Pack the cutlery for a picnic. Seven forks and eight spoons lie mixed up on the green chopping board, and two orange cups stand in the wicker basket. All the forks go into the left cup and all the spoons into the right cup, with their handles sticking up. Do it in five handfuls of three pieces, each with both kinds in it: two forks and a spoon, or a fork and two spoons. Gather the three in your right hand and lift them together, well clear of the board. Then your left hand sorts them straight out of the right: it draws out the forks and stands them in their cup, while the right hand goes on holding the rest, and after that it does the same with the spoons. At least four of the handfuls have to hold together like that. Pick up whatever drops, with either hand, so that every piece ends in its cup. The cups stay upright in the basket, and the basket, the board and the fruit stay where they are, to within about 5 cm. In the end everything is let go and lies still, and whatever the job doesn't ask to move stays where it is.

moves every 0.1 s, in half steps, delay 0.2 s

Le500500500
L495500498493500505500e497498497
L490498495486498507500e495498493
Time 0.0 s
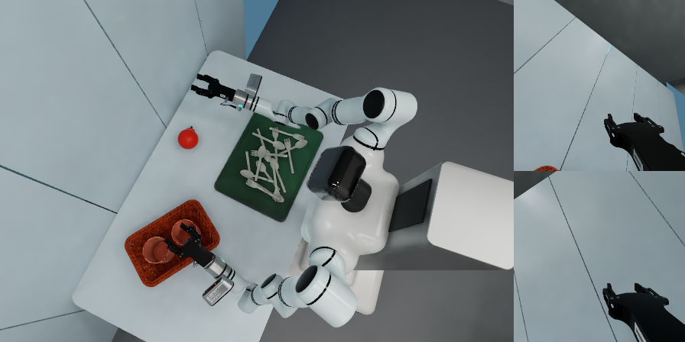C574 R445762408406480528517541589062e549738363 L436757276431456558572465560062e514745234

L483494494481496511500e493498494
L479494495476496515500e489496489
L476492494471496519500e481492477
L468484489465494526500e477490472
L465478492463494531500e477488472
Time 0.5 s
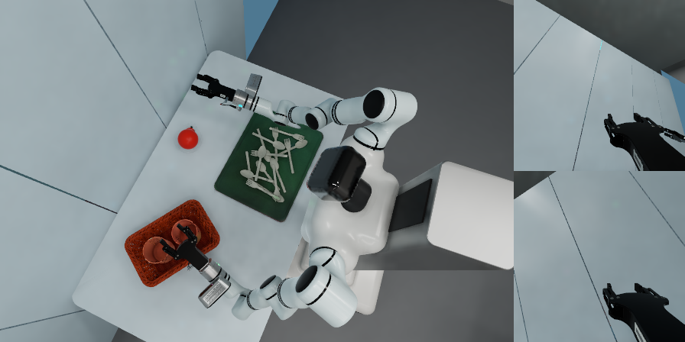C574 R445762408406480528517541589062e549738363 L432756275435460564574487566062e512744232

L464472494460496534500e474486471
L462462495459496539500e479486472
L464454501459496543500e479484472
L467448508459496545500e481484473
L473444514459498550500e481482471
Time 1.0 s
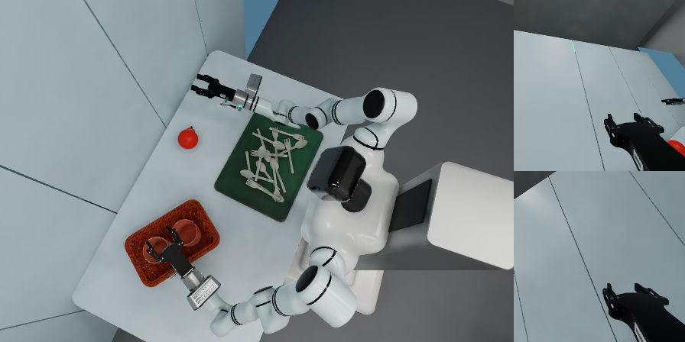C574 R445762408406480528517541589062e549738363 L424748275444466576566537565062e506741225

L481444522461500549500e475478467
L486440531464502552500e475474467
L498442539467506553500e473472467
L508444548468508551500e475470467
L519448555471510549500e478470465
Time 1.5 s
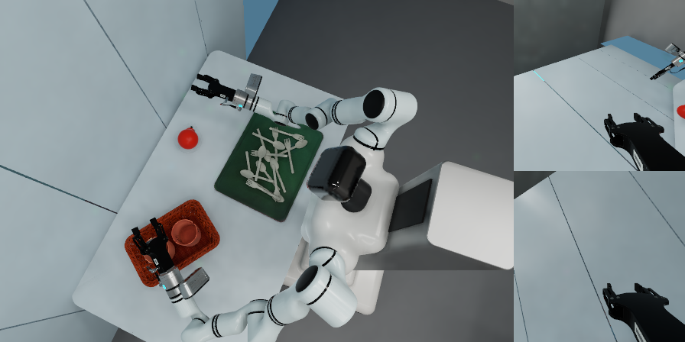C574 R445762408406480528517541589062e549738363 L420734283460473587538582543062e501735217

L530464557475512546500e479466467
L539472558476514543500e477464468
L548482559479516540500e480462469
L555496554481516535500e482462468
L559508550483514528500e484460470
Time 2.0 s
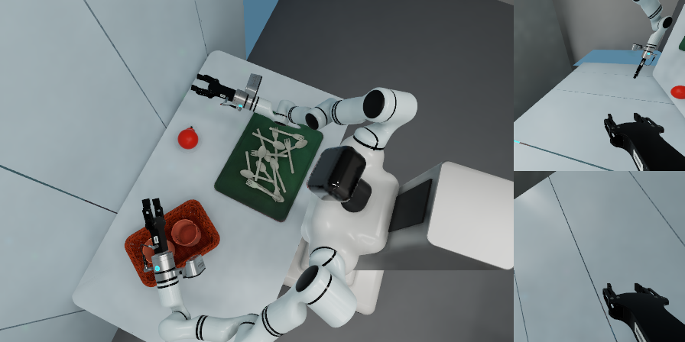C574 R445762408406480528517541589062e549738363 L430726299481482597502598519062e495726209

L563520543483514523500e487460471
L563534530481514518500e486460473
L562542522482512515500e486458475
L561548514483510511500e488460479
L558554506483510506500e489460481
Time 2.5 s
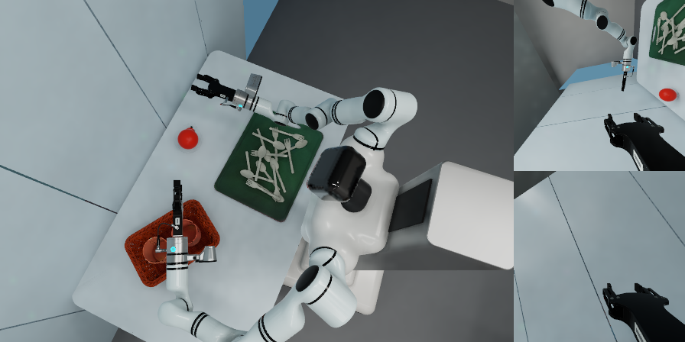C574 R445762408406480528517541589062e549738363 L447734309497496600482598503062e491716202

L554558497482508504500e490462485
L550560490481506501500e492462484
L547560482481504501500e494464485
L543558478483502500500e495466487
L538554475482500498500e496470489
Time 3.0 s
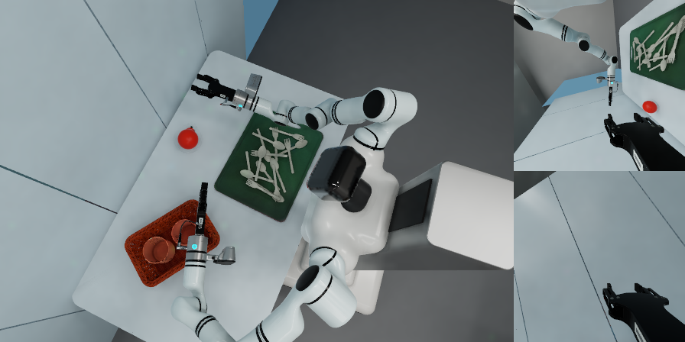C574 R445762408406480528517541589062e549738363 L462750308504513599478597488062e489707197

L533550473484500497500e498472490
L528544472486500497500e497478493
L522538474486500497500e498480494
L518528480489500498500e498482494
L513520484493500498500e499488496
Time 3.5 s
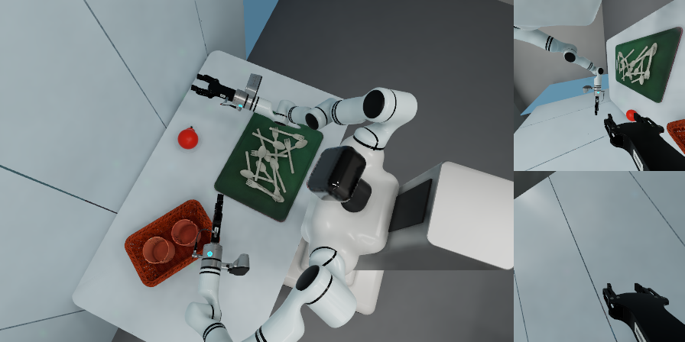C574 R445762408406480528517541589062e549738363 L471763301505527596480595475062e488701195

L507510491e499494498
Le500496500
hold
hold
hold
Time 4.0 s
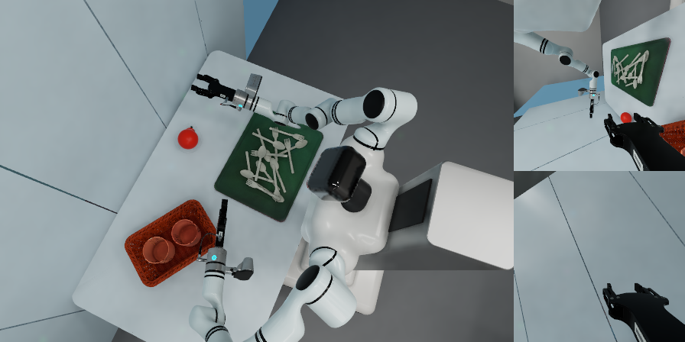C574 R445762408406480528517541589062e549738363 L473766299505530595481594472062e488699195

hold
R497494497503498501500e500500500
R488476485511494502500e499498503
R477450466525486503500e499498503
R468426444539478507500e499498503
R465412423550474509500e496494508
R463400396560466512500e495494508
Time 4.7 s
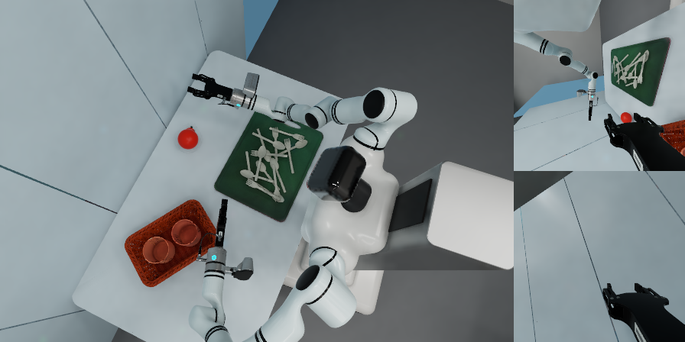C574 R441753401405474515508526596062e548737365 L473766299505530595481594472062e488699195

R470396368568460515500e495492510
R480406339577456516500e496492512
R499422316582452520500e496492512
R524446301588448523500e493488515
R549476294591444526500e491486516
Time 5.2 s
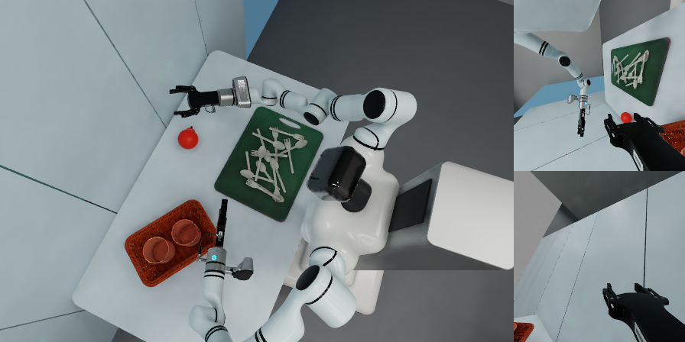C574 R435731363414471459472461588062e547734368 L473766299505530595481594472062e488699195

R575510297592440529500e488482519
R598546312592436529500e488480519
R619574338593434531500e486480520
R636598372592430534500e488478519
R644616412590428535500e488478519
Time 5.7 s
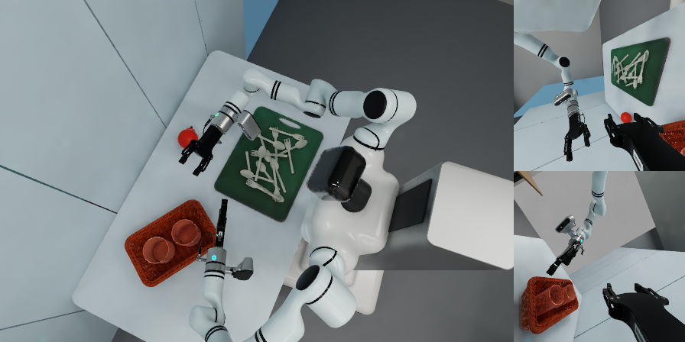C574 R457738311457514411461408505062e544730372 L473766299505530595481594472062e488699195

R644624452586428536500e488478519
R640624490580426536500e491478521
R629618524575428534500e490478519
R614604549568430532500e492478518
R599588565561430531500e491478516
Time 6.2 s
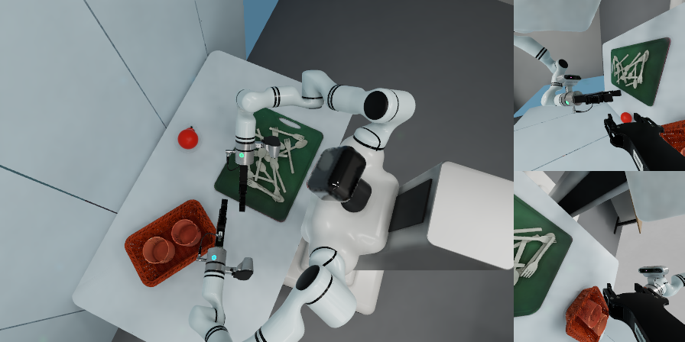C574 R495772300501573432515432428062e541725377 L473766299505530595481594472062e488699195

R583574578555434528500e490478514
R567558582548438527500e492480514
R553542578543442522500e492480512
R542528572537448518500e493482509
R532518563530454517500e495484508
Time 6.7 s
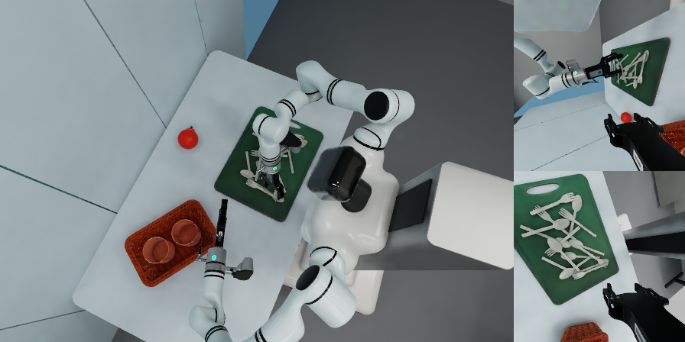C574 R517791319508597478571479432062e540720380 L473766299505530595481594472062e488699195

R524512553522462513500e497486510
R515506541517470511500e496488508
R509502531514478508500e497492503
R506500517508486504500e498496501
R502500506e499498503
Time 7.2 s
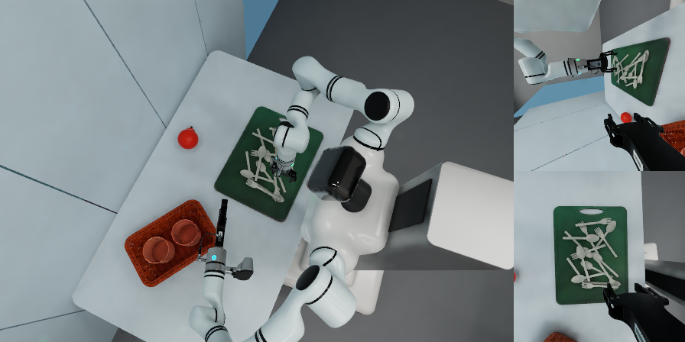C574 R523794331501600499590499457062e538717382 L473766299505530595481594472062e488699195

hold
hold
hold
hold
R495506504500500500460
R489510506500498500460
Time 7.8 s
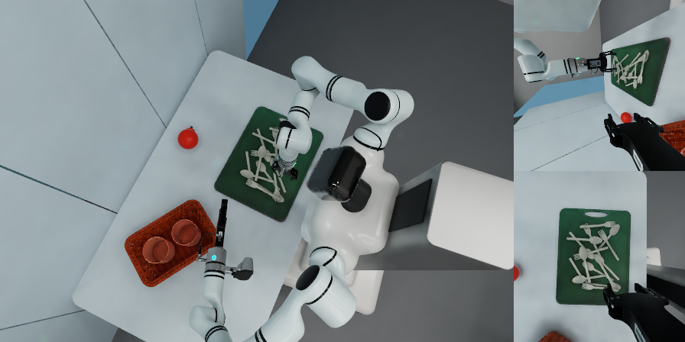C574 R524794332500600500591500459062e538716382 L473766299505530595481594472062e488699195

R481522511500498500467
R473532514502496499485
R470538518502496499495
R468540516500494500500
R468542516502496499500
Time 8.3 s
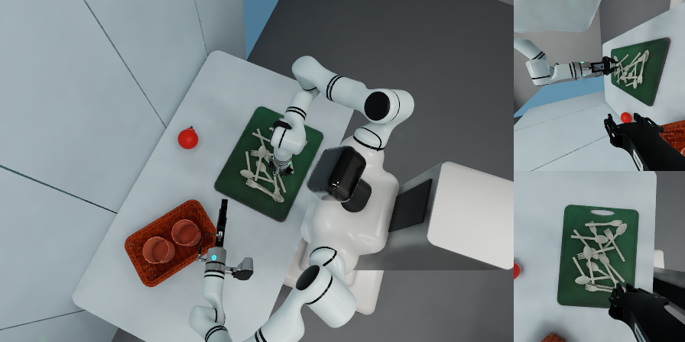C574 R518800335500600501593500464017e539717382 L473766299505530595481594472062e488699195

R468542516502496499500
R467542515500494500500
R468540516502496499500
R482524509
R482520504499498498500
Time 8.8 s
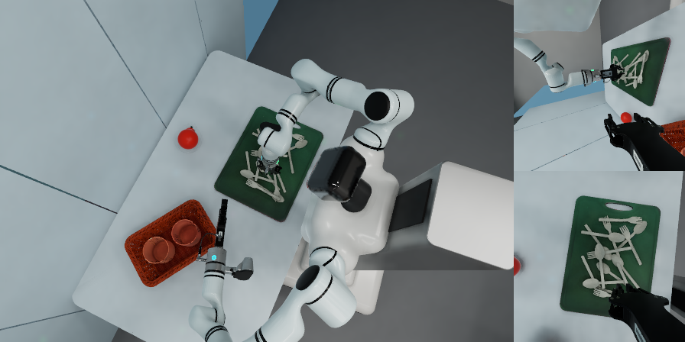C574 R510811340500600502595501469017e538718381 L473766299505530595481594472062e488699195

R481524507499494498500
R486518507
R491516504500496500500
R489516504500494500500
R493510503
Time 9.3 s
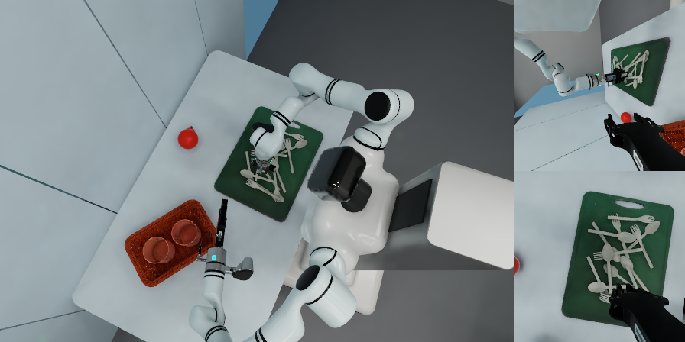C574 R506815342501600503596500473017e537719379 L473766299505530595481594472062e488699195

R492508501502496499500
R493512503502494499500
R494508500
R494508502500496500500
R493510503500494500500
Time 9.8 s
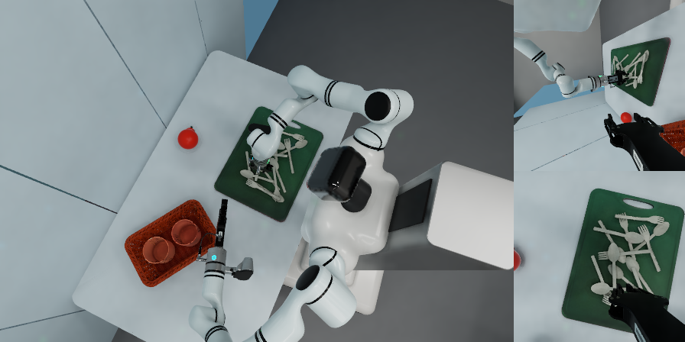C574 R503818343500600504597500477017e536719377 L473766299505530595481594472062e488699195

R496508501
R497506499
R497506499499498498500
hold
hold
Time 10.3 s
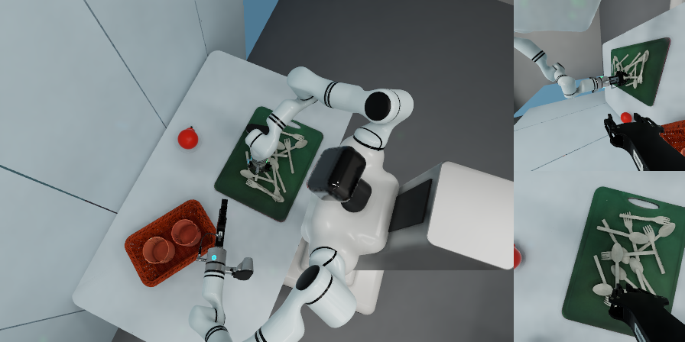C574 R502819344501600504598500480017e536720376 L473766299505530595481594472062e488699195

hold
hold
R498506501
R495512504
R496518506
R498520507
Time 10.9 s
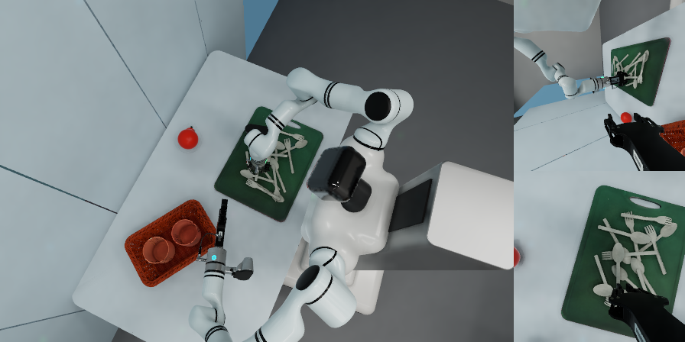C574 R501821344501600504598500480017e535720376 L473766299505530595481594472062e488699195

R498518507
R500512504
R501512502
R503514501
R503514501
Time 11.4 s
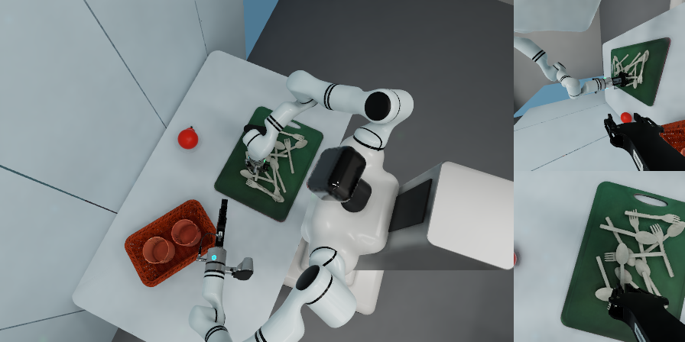C574 R500824345501600504598500480017e536721374 L473766299505530595481594472062e488699195

R503512501
R503510501
R503508501502500499483
R503504501502500499483
R500500500500500500492
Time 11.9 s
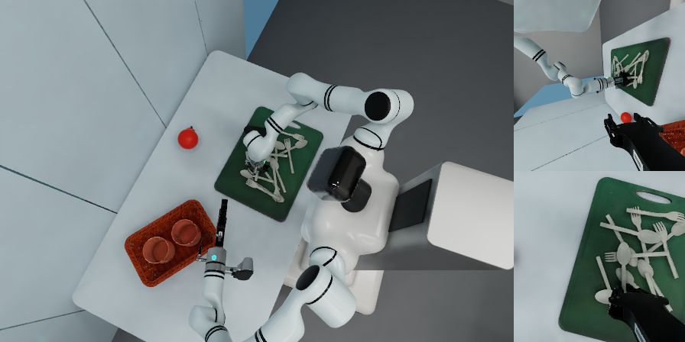C574 R501827345501600504598500480009e536722373 L473766299505530595481594472062e488699195

R500500500500500500492
R500500500500500500492
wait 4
R500492500
R500482500
R502470495500498500492
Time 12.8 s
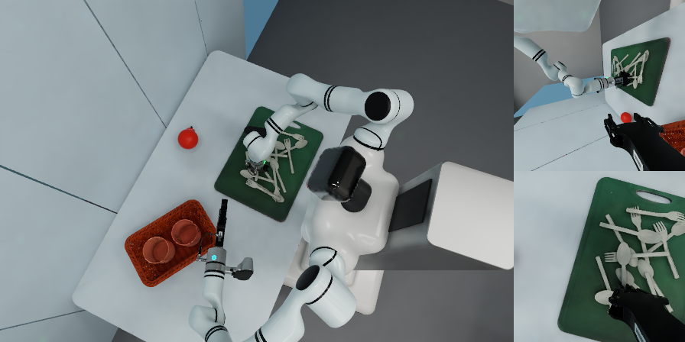C574 R501827345501600504598500480009e536722373 L473766299505530595481594472062e488699195

R505462490500494500492
R510470475499488496492
R514482465500484494492
R517492455498480494492
R519498454498478494492
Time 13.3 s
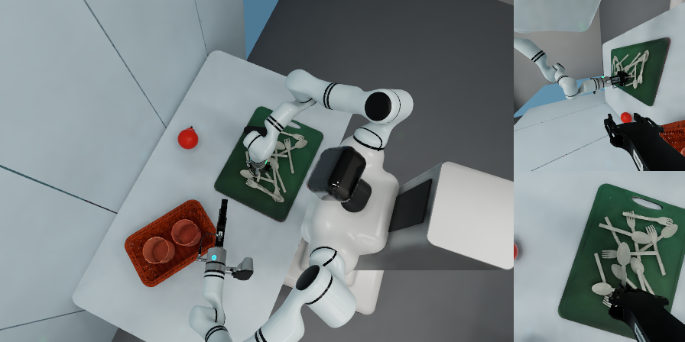C574 R503820341503600504599497487009e534720374 L473766299505530595481594472062e488699195

R514500469499486496492
R510500475498486494492
R510500481500482494492
R507500485500488496492
R508500486500486496492
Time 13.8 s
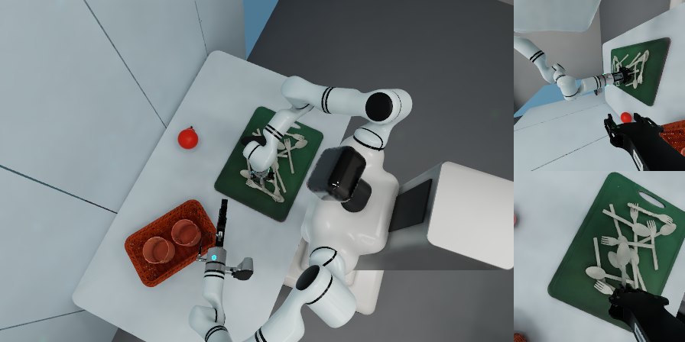C574 R506819333507600503600493503009e531720369 L473766299505530595481594472062e488699195

R507500489500482494492
R505500490499488496492
R505500490499488496492
R508500486498484494492
R505500490500490496492
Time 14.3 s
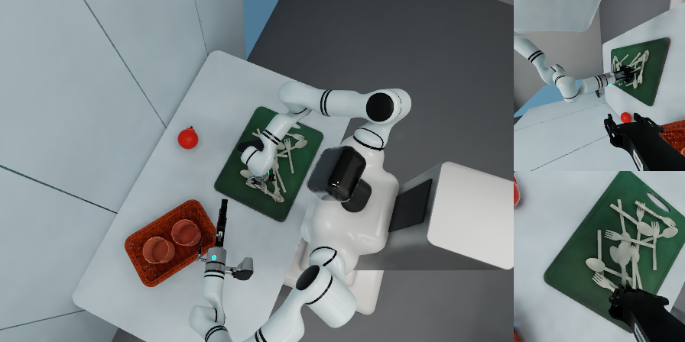C574 R508819330511599504598489516009e529719365 L473766299505530595481594472062e488699195

R504500492501492497492e488488490
R504500494499492498492e488488492
R497498497493450498492
R497500503488410496492
R496498501488402496492
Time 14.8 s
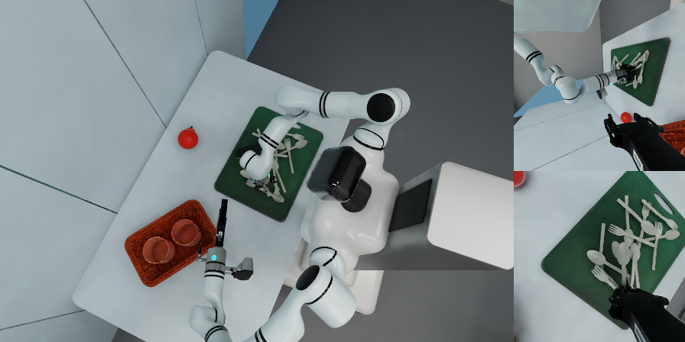C574 R509820328513599504591486539009e527717363 L473766299505530595481594472062e488699195

R497498503488402496492
R496498500493446498492
R496500501498492501492
hold
hold
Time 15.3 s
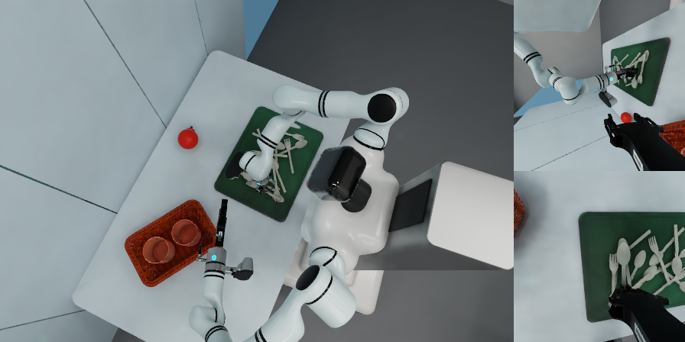C574 R508819328513599504550490586009e525715362 L473766299505530595481594472062e488699195

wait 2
R497504497503498501492
R493506492504498505492
R486512486504498509492
R485516484504498509492
R491512486502498506492
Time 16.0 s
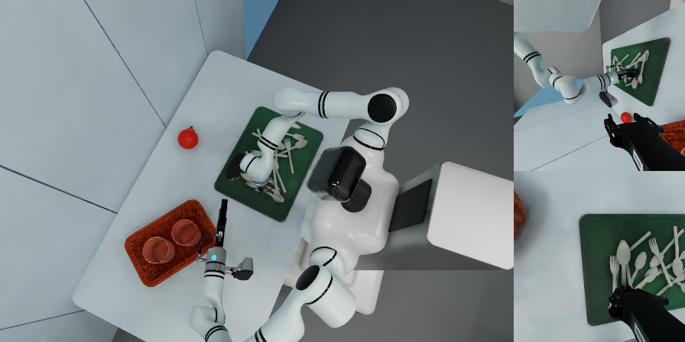C574 R507821327510599506550490586009e525716360 L473766299505530595481594472062e488699195

R495512491503498503492
R494514496
R498512494501500502492
R499508498
R502508499
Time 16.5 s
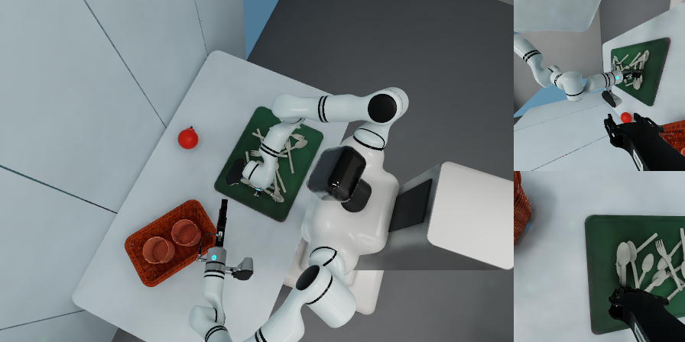C574 R505824325506599508550490586009e525717357 L473766299505530595481594472062e488699195

R502506499500500500514
R500502500500500500509
R500500500500500500505
hold
hold
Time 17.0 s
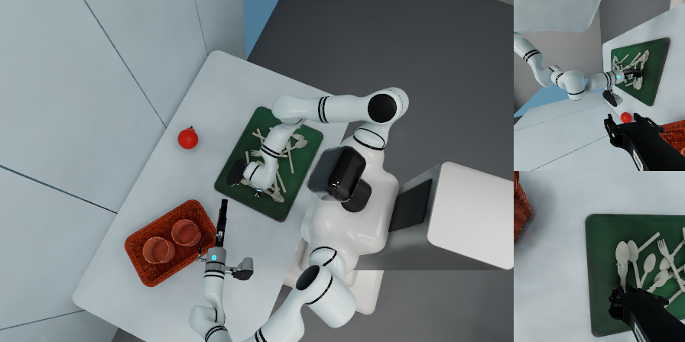C574 R505825325506599508550490586017e525718357 L473766299505530595481594472062e488699195

hold
R502504499499502496500
R504508499495502493500
R503510497494502489500
R505510496494502489500
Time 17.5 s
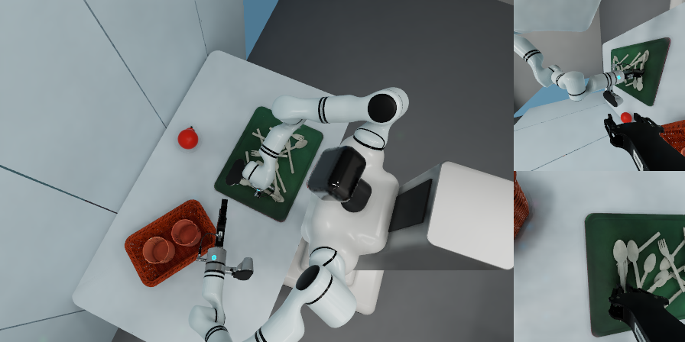C574 R505826325508599507549490586017e525718356 L473766299505530595481594472062e488699195

R503504497496504495483
R501500497499502498483
R500500500500500500492
R500500500500500500493
R501500497500500500493
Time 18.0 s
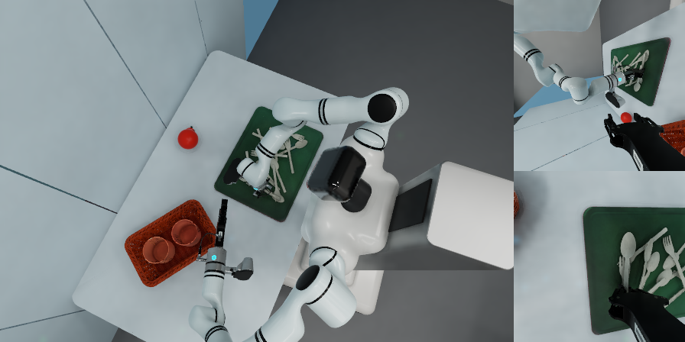C574 R506827325513599504550490586008e525719355 L473766299505530595481594472062e488699195

hold
hold
hold
hold
R500490500
R500480500
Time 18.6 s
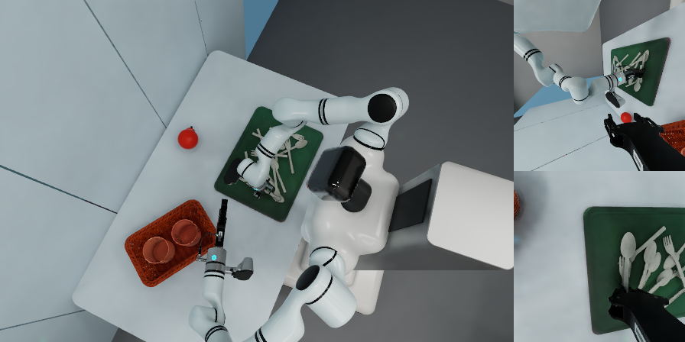C574 R506827325513599504550490586008e525719356 L473766299505530595481594472062e488699195

R502470506498496501493
R506462511496492501493
R513470518495484504493
R517484523494476507493
R511494519498484505493
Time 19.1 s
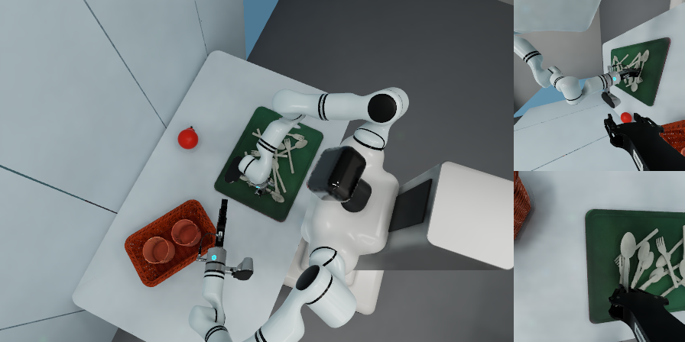C574 R508820326512599503544492590008e525716361 L473766299505530595481594472062e488699195

R508498516496482506493
R511498513492472507493
R511500511495482504493
R506500511495482504493
R508500510492472507493
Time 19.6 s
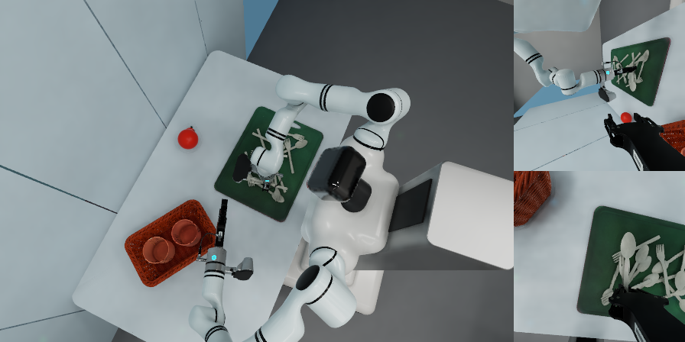C574 R511819329507600500526498597008e528714371 L473766299505530595481594472062e488699195

R508500510495480504493e526512529
R506500511495482504493e527516526
R512502508493476505493
R509500507495484504493
R503498507497490503493
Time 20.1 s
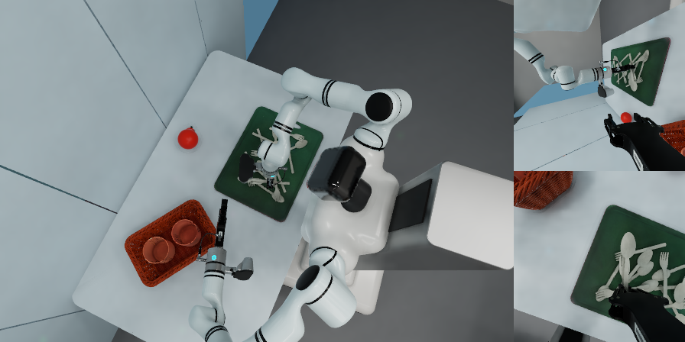C574 R513820331502600496502504600008e532715376 L473766299505530595481594472062e488699195

R504500505497488503493
R504500505498448505493e511502511
R501500502498406507493e502496506
R499500498498398507493
R498498501498396507493
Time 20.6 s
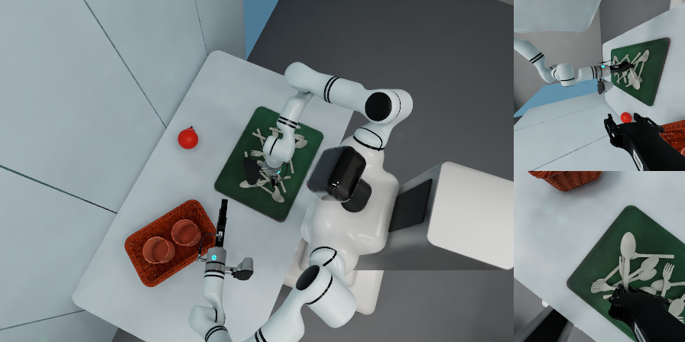C574 R514820332501600494460506592008e534714380 L473766299505530595481594472062e488699195

R494496500498396507493
R494496500500398506493e496494501
R494498500499398509493e503500501
R503502501498398507493
R500498500499442503493
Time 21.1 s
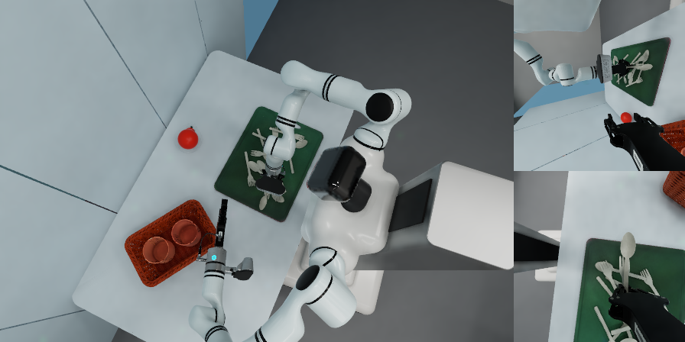C574 R514820332501600494401501514008e531710379 L473766299505530595481594472062e488699195

R493496498501490502493e500502500
R494500500e507508502
R502502499
hold
hold
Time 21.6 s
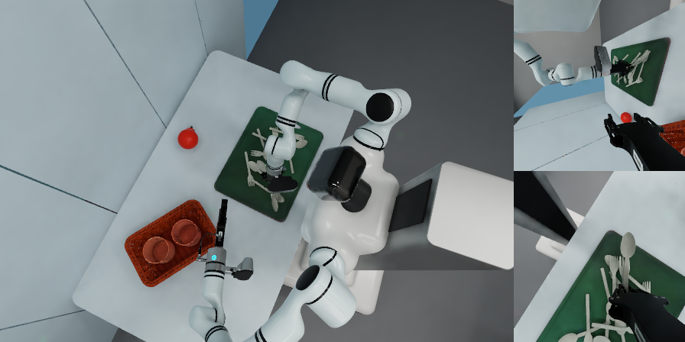C574 R514819332501600494401500489008e531709379 L473766299505530595481594472062e488699195

hold
R494500496500506500493
R486500492500510500493
R476504481501520497493e504530482
R466504472501528497493e501538470
R468508467501532497493
R464508467503534497493
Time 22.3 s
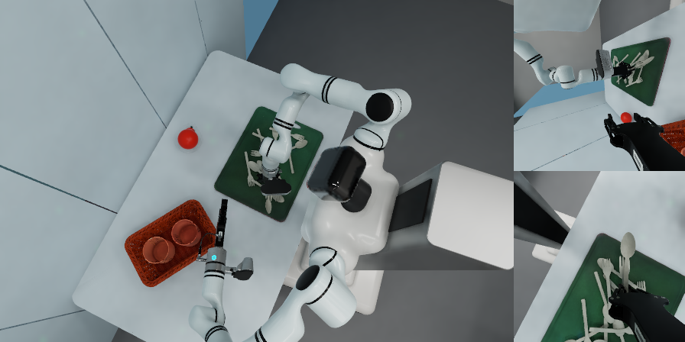C574 R509820329500600495400500503008e530712375 L473766299505530595481594472062e488699195

R461506465504534499493
R468504467502534499493
R478504474501534497493
R482502481503534497493
R485502484503534497493
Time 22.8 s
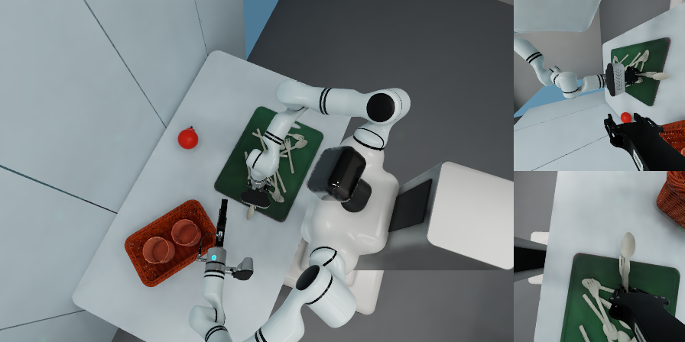C574 R500821322500600496407502537008e527717365 L473766299505530595481594472062e488699195

R486502486501534497493
R489502489504532499493
R489502489504530499493
R491500488502520499493
R495500493502512499493
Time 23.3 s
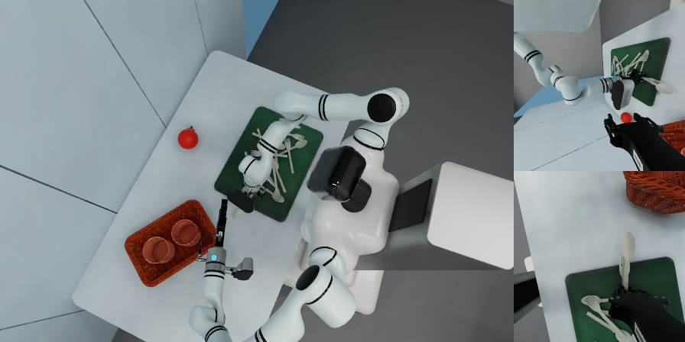C574 R496822319502600499423502564008e525718359 L473766299505530595481594472062e488699195

R499500496501552497493
R499500498502596499493e496496495
R501502502504604499493e497496497
R498498501502602499493
R500500500502604499493
